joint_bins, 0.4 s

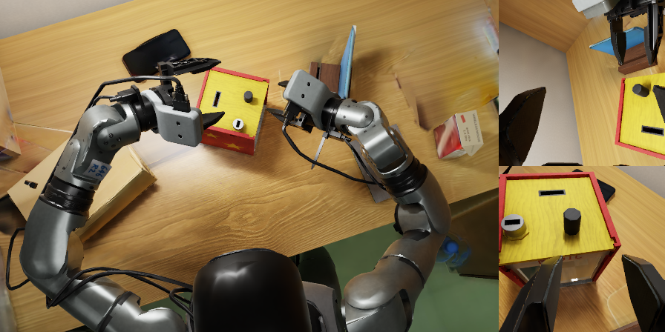R joints -49 -47 14 -10 36 54 38, 358 -81 152, 52 68 -51, 82 -56 8, 42. L joints -90 65 -64 10 -37 -18 -46, 351 22 257, 30 -88 -36, -66 8 -75, 81. Camera 97 10 942, 19 -3 -98, -15 -99 0

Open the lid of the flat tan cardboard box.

104 128 143 146 127 131 145 134 128 128 128 128 128 128 128 255
